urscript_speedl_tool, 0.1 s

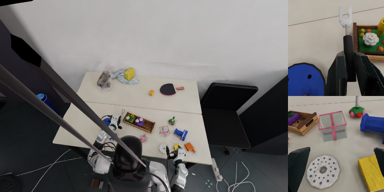R 230 926 283, -13 31 94, 98 17 8, 83. L -168 922 486, 24 51 83, 95 4 -30, 13. Camera 1012, 2 79 62, 100 -3 0

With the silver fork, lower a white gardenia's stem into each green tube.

speedl(in_tool([0.000, 0.000, 0.000, 0.00, 0.00, 0.00]), a=5) # right
rq_move(0) # right
speedl(in_tool([-0.108, 0.010, 0.045, 0.98, -0.07, -0.70]), a=5) # left
rq_move(255) # left
